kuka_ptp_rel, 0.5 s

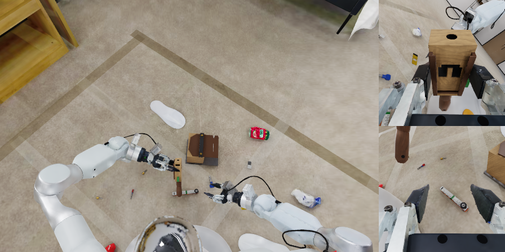R joints -16 12 -66 107 66 10 -20, 335 -151 259, 36 77 -52, 77 -56 -30, 57. L joints -18 -51 89 -70 -97 6 70, 410 -3 368, -30 -94 -19, -72 9 69, 44. Camera 80 -30 1531, 43 -2 -90, -1 -100 2

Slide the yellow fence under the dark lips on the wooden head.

R: PTP_REL {A1 1.70, A2 -0.61, A3 0.31, A4 -6.82, A5 -10.27, A6 -3.32, A7 -7.45}
R: GRIP(58.1)
L: PTP_REL {A1 -0.30, A2 -0.89, A3 0.33, A4 -0.65, A5 1.94, A6 -1.60, A7 0.20}
L: GRIP(0.0)
